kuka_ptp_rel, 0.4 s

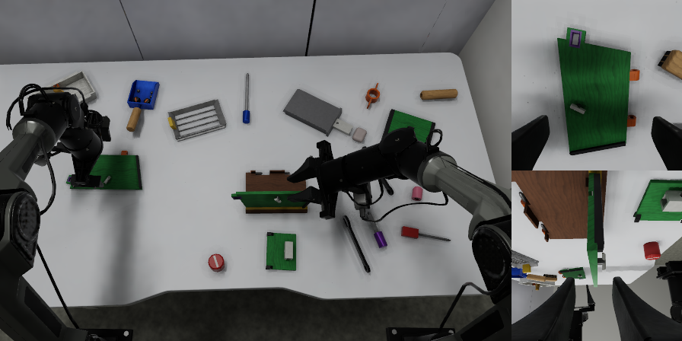R joints 13 103 -55 62 51 59, 293 -71 115, 2 71 -70, -100 2 0, 32. L joints 6 112 -76 1 55 -81, 378 333 66, 8 2 -100, 100 -4 8, 98. Camera 9 2 853, 40 0 -92, -1 -100 -1

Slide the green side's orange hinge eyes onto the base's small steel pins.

R: GRIP(33.0)
L: PTP_REL {A1 0.09, A2 0.13, A3 -0.18, A4 -0.04, A5 0.14, A6 0.14}
L: GRIP(97.4)
